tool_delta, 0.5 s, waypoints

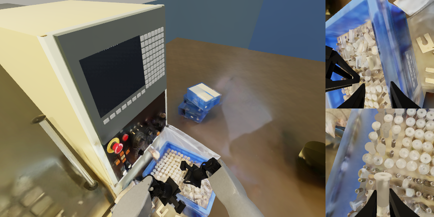R 100 863 408, -59 80 9, 29 10 95, 15. L 49 821 325, 55 81 18, -61 54 -58, 32. Base. Camera 1049, -2 65 76, 100 3 0

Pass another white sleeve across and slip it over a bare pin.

R486481478517526481494 L493498505497500499501 B500500500
